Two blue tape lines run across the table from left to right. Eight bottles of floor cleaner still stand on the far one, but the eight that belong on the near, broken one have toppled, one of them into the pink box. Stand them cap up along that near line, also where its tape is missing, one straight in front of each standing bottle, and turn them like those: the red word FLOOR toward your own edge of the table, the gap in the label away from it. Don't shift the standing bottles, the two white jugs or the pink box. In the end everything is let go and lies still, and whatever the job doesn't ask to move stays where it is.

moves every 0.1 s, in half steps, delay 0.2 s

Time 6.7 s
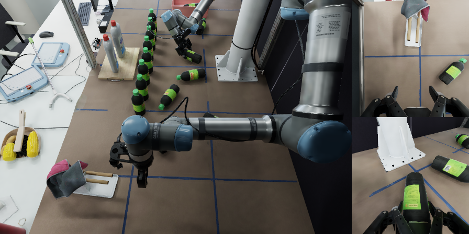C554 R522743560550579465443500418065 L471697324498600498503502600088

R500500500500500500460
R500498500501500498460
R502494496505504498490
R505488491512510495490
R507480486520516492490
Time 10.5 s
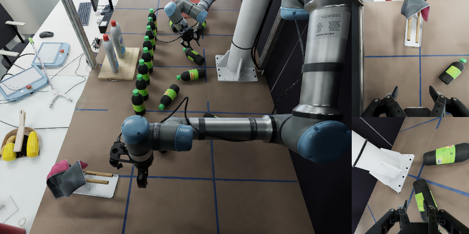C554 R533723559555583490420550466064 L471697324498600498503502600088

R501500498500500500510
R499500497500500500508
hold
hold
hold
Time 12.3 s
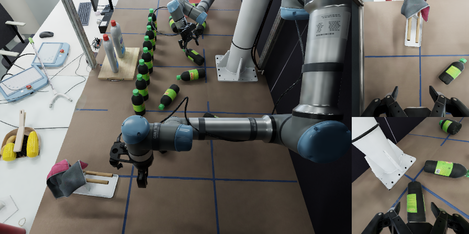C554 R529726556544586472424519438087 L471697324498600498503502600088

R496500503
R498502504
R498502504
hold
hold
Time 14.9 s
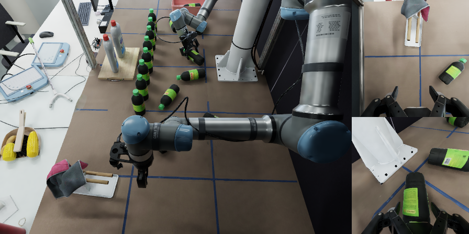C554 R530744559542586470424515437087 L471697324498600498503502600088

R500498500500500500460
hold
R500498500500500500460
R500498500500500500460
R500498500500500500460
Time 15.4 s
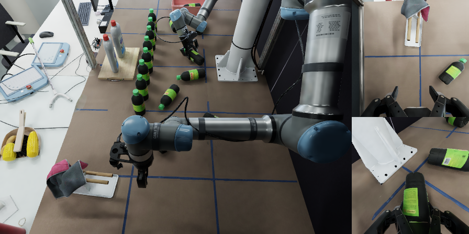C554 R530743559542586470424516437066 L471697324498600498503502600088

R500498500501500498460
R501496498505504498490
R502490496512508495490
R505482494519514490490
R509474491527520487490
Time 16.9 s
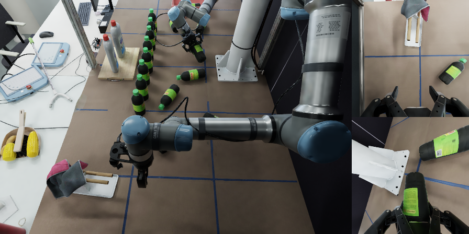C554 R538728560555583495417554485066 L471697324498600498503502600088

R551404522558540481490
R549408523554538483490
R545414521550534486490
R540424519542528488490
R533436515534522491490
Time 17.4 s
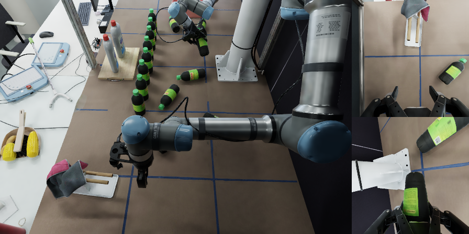C554 R546714563564577507424561520066 L471697324498600498503502600088

R524452510526516493490
R517468507515510497490
R510482503508506497490
R504490500
R504494497
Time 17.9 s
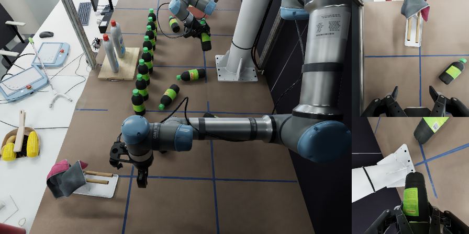C554 R550707566567573512429560536066 L471697324498600498503502600088

R502496496
R500498496
hold
hold
hold
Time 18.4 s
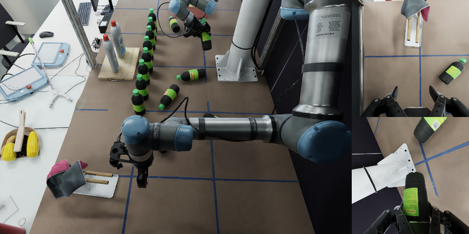C554 R550706566568573512429560537066 L471697324498600498503502600088

R499508497506502501490
R496528491522508500490
R494556481543514500490
R497580471567520501490
R501596464588526504490
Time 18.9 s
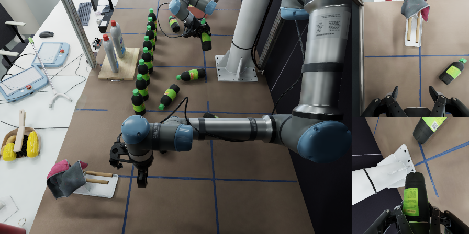C554 R550708565568572514430558541066 L471697324498600498503502600088

R508600463603526506490
R516592465610526510490
R523574469608520514490
R526554475596516514490
R523534483575510512490
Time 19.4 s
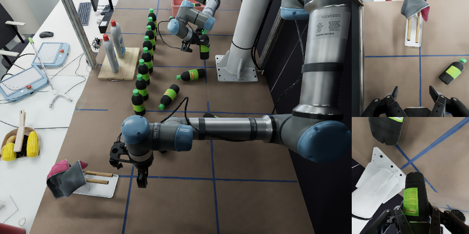C554 R550722559570561538437528572066 L471697324498600498503502600088

R516520490550506508490
R511510497529502504490
R507504499514500503490
R504502502508500502490
hold
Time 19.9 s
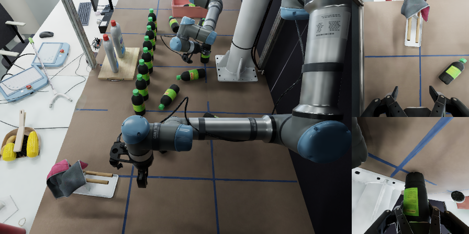C554 R553726557569550552439501579066 L471697324498600498503502600088

hold
hold
R500500500498500499522
R500500500498500499522
R500500500498500499522
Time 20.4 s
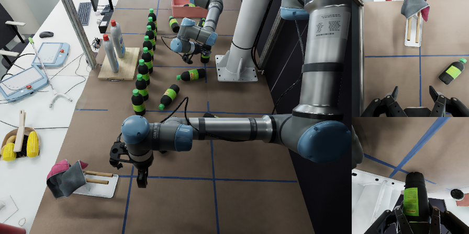C554 R553726557569550553439499579066 L471697324498600498503502600088

R498500499498500499522
R498500499498500499519
hold
hold
hold
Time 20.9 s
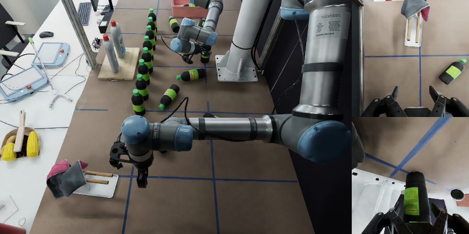C554 R553726557569550553439500579087 L471697324498600498503502600088

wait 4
R496504495498502504500
R476510481492506511500
R448516457483512523500
R418518428472520535500
R389512401462528546500
R372500383455534551500
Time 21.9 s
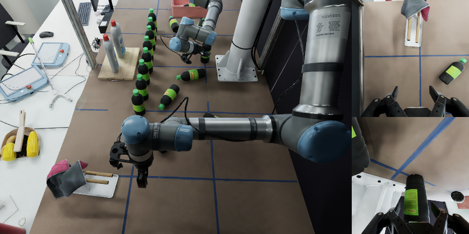C554 R549727554567556548442500581087 L471697324498600498503502600088

R363480374451538551500
R366464376451538546500
R384454389455534539500
R411456415465526529500
R441466444475518518500
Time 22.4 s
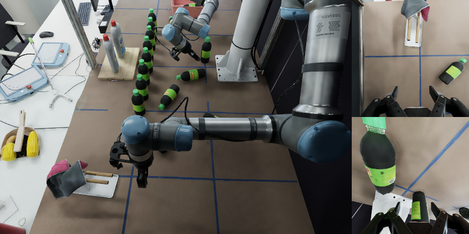C554 R530726536556580521456507590087 L471697324498600498503502600088

R468478467485510510500
R483488484493506505500
R493494492
R497496496
hold
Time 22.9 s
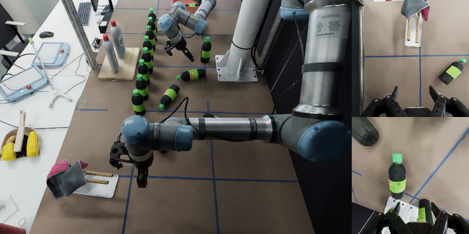C554 R523722529550586508462513592087 L471697324498600498503502600088

hold
R502510462498506499500
R508526394497520496500
R515534359497526496500
R518526372497522496500
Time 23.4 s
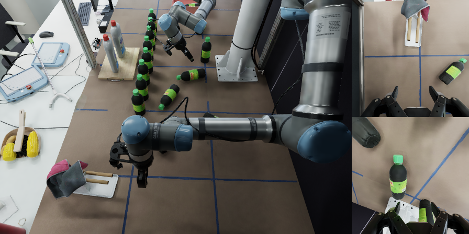C554 R522723527550586507464514592087 L471697324498600498503502600088

R515518406497516496500
R511510445499508497500
R509504471
R506502485
R505500491
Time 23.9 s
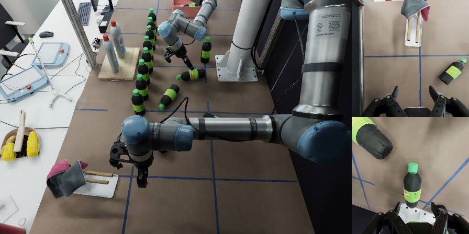C554 R524726512552586501474515595087 L471697324498600498503502600088

R505500494
R504498497
hold
hold
hold
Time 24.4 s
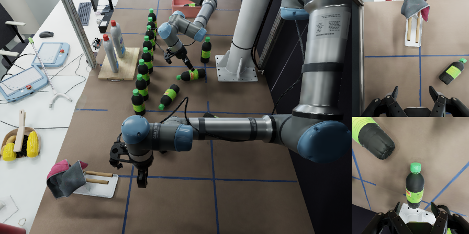C554 R524726511552585501474515595087 L471697324498600498503502600088

hold
hold
hold
hold
R499502502
R498504504
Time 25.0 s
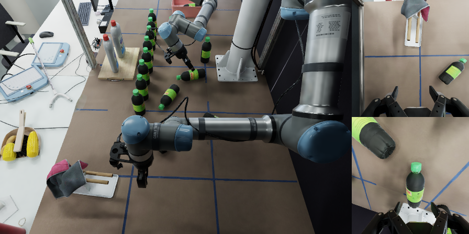C554 R524726511552585501473515595087 L471697324498600498503502600088

R498504504
R499526497
R502572488
R505616482
R511626479500502500500
R510598481
R507564486
R506534489
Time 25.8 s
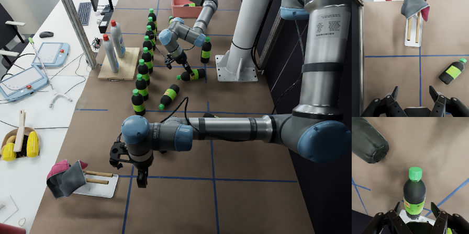C554 R525739510552585501474515595087 L471697324498600498503502600088

R505514491
R504504493
R504500493
R504498493
R503498495
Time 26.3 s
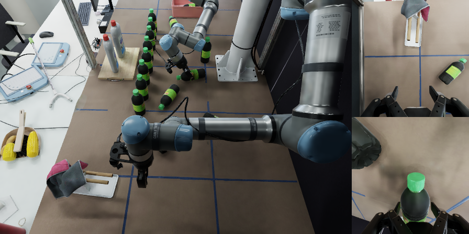C554 R525744509552585501474515595087 L471697324498600498503502600088

R502498496
hold
hold
hold
hold
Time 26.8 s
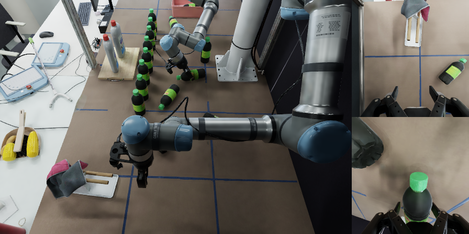C554 R525744508552585500474515595087 L471697324498600498503502600088

R499500502500500500460
R499500502500500500460
R499500502500500500460
hold
R499500502500500500460
R499500502500500500460
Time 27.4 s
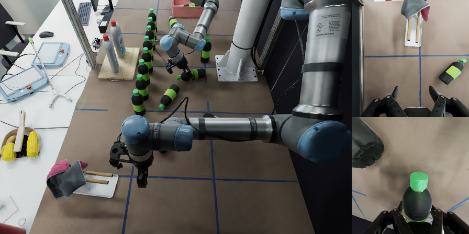C554 R526743508552585500474515595066 L471697324498600498503502600088

R499500502500500500460
R495496504499500502460
R485484510494498508490
R474466520487496516490
R461442531480494526490
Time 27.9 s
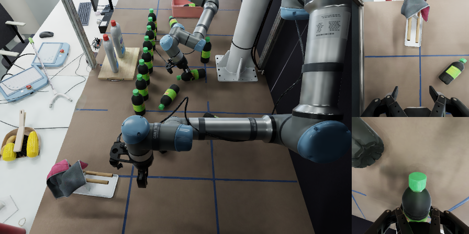C554 R525743508552586500474516595065 L471697324498600498503502600088

R453416543471492534490
R450392553468492540490
R452376561464492542490
R459368565464494542490
R468376560469496538490
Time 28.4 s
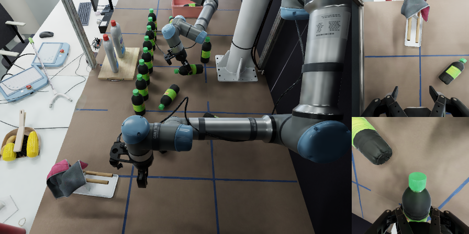C554 R519732514538592491467523592065 L471697324498600498503502600088

R477398549475496530490
R485430533485498519490
R492456519492500511490
R495476509495500506490
R497488505
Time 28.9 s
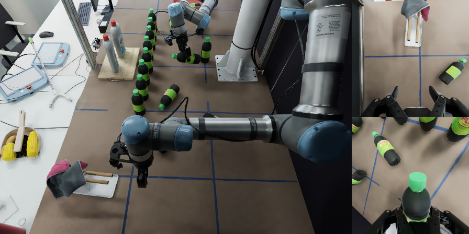C554 R515717522523595479461529587065 L471697324498600498503502600088

R497494501
R498498499
hold
hold
hold
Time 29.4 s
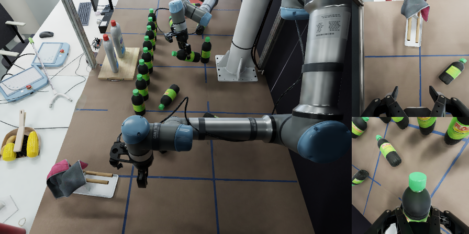C554 R515716522522595478461530587065 L471697324498600498503502600088

R499502502499498502490
R499510511495492504490
R497518523488484510490
R496528538481476519490
R496534554473466526490
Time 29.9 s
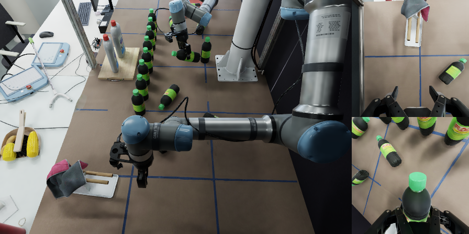C554 R515716523521595477459530586065 L471697324498600498503502600088

R498534569465458536490
R504530583460450542490
R509518595453444550490
R516502608451442555490
R522484618448440561490
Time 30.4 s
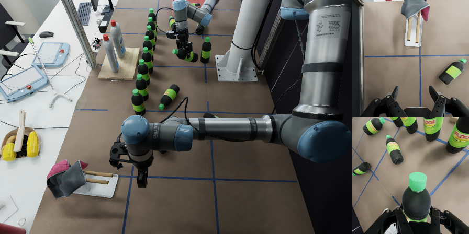C554 R514721533511593464438535570065 L471697324498600498503502600088

R530462624448442565490
R537440628449444568490
R543420629450448569490
R545404625454452566490
R547396622456458563490
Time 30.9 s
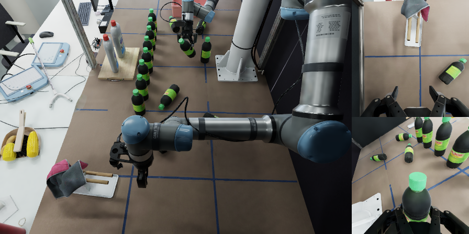C554 R517717551497581441411524538065 L471697324498600498503502600088

R545392612460464558490
R542398597467472550490
R535412579471478541490
R527432557480484530490
R519456537487490520490
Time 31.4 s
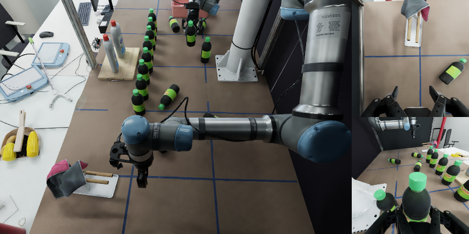C554 R523702568487564424401500517065 L471697324498600498503502600088

R512474520492494511490
R509486509497496505490
R505494503
R504498500
R503500499
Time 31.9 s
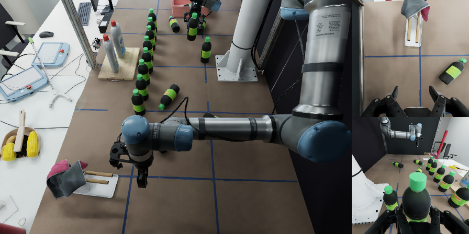C554 R525697572485559420401493513065 L471697324498600498503502600088

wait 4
R501506498498502499490
R509522496497506501490
R521544495496514500490
R534572495491522500490
R551596502489528499490
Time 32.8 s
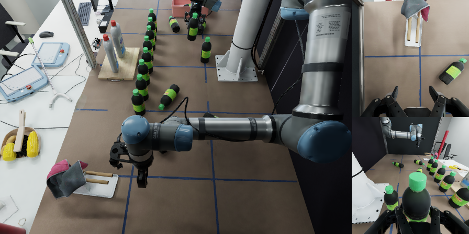C554 R526698572485558420401493514065 L471697324498600498503502600088

R567610510488534498490
R581616522487538495490
R590614536487542495490
R591606550487542495490
R587592557489538494490
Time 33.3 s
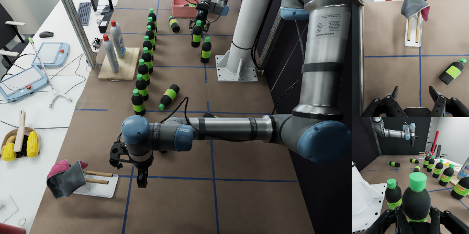C554 R535713573472554420405495530065 L471697324498600498503502600088

R576576558491534495490
R557554550493526496490
R538536536495516497490
R521520525496510498490
R510510515
